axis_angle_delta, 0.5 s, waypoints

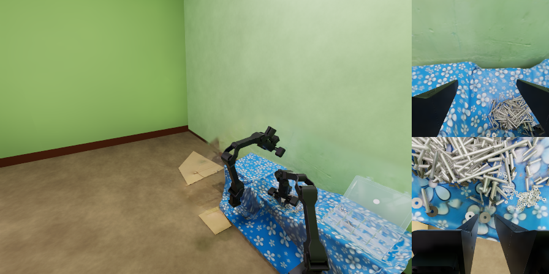R 245 93 24, 15 1 -99, 26 -96 3, 24. L 354 285 294, 78 1 -62, 1 -100 0, 86. Camera -707 -548 917, 47 80 -37, 86 -51 0

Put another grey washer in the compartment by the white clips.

right position: -0.1 0.0 -1.7; rotation: 0.31 -0.66 -0.69 0.6; gripper: 2.5
left position: 0.0 0.0 0.0
